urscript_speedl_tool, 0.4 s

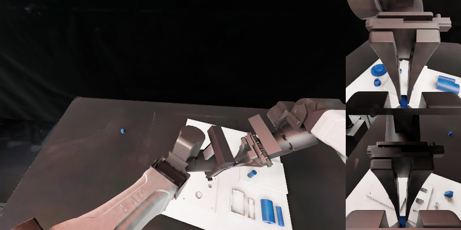R 206 442 169, -76 64 -10, -14 0 99, 9. L 182 453 167, 95 27 13, 14 1 -99, 9. Camera 550, 2 78 63, 100 -2 0

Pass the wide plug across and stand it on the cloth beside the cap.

speedl(in_tool([0.000, -0.001, 0.000, 0.00, 0.00, 0.00]), a=5) # right
rq_move(118) # right
speedl(in_tool([0.000, -0.001, 0.001, 0.00, 0.00, 0.00]), a=5) # left
rq_move(255) # left
